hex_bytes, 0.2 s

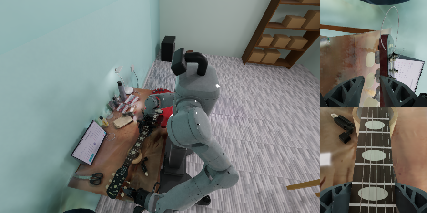R -117 829 445, -25 79 -56, -92 -2 38, 50. L -196 842 103, -86 38 33, -40 -92 1, 21. Camera 902, 0 75 66, 100 0 0

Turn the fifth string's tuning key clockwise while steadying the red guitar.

800800800800800800E448038068287F98017F9C2D
